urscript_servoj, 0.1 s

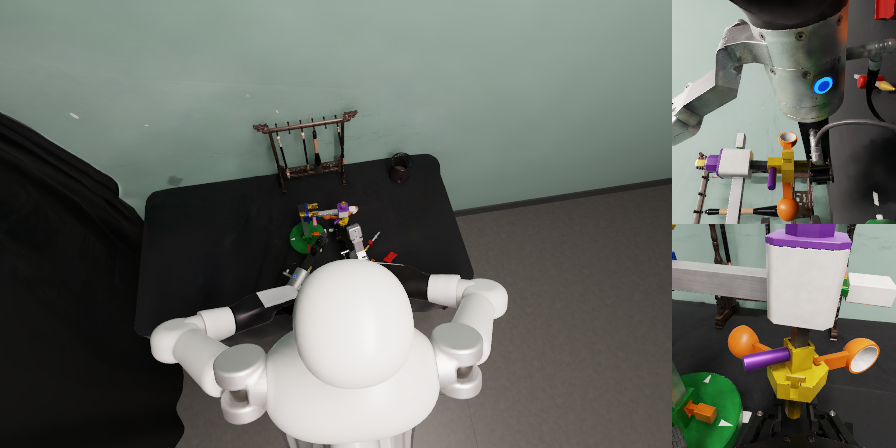R joints 45 33 -91 -92 57 -13 -51, 520 -35 82, 94 27 -22, 27 -96 0, 22. L joints -42 44 96 -99 24 31 36, 452 39 127, 83 -55 -1, -3 -2 -100, 40. Camera -40 21 1267, 43 -2 -90, -10 -99 -2
servoj([0.7770, 0.5773, -1.5796, -1.6065, 0.9950, -0.2304, -0.8819]) # right
rq_move(174) # right
servoj([-0.7414, 0.7715, 1.6759, -1.7214, 0.4146, 0.5367, 0.6326]) # left
rq_move(109) # left

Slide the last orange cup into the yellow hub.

rq_move(108) # left
